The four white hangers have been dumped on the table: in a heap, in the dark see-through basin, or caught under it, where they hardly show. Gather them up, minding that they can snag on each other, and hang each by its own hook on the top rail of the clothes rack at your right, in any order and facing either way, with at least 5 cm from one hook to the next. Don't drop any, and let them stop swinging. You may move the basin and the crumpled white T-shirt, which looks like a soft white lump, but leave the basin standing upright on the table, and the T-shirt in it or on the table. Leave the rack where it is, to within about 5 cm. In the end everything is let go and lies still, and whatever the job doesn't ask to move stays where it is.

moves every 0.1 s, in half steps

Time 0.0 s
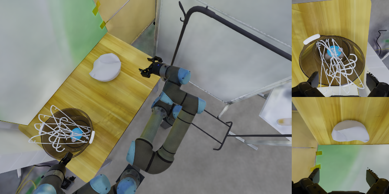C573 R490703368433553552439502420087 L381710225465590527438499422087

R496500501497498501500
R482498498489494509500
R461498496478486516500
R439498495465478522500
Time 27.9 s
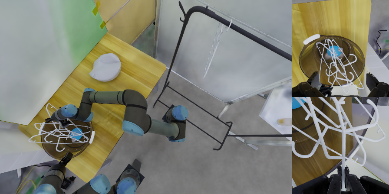C573 R323756288424564492448432448006 L381710225465590527438499422087

R500426500
R500426500
R512414502
R524404504
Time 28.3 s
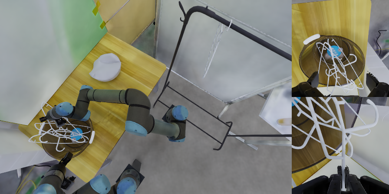C573 R324742288424564492448432448006 L381710225465590527438499422087

R534394505
R536398506
R536396506
R536396506
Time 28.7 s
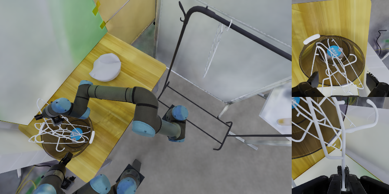C573 R331723288424564492448432448006 L381710225465590527438499422087

R522434505
R510472503
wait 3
R503496503
R515478505502504501493
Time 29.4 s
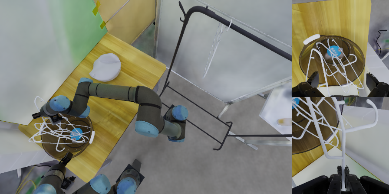C573 R333716289424564492448432448006 L381710225465590527438499422087

R537452510506508502493
R561424514510512503493
R585400515514514502493
R609380521516516503493
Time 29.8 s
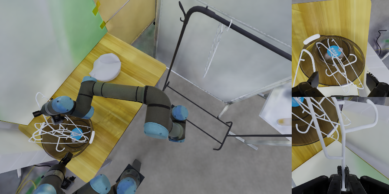C573 R345702292422563502445434448006 L381710225465590527438499422087

R633368525518520504493
R657360528519522506493
R684356531521526507493
R707356536521528507493
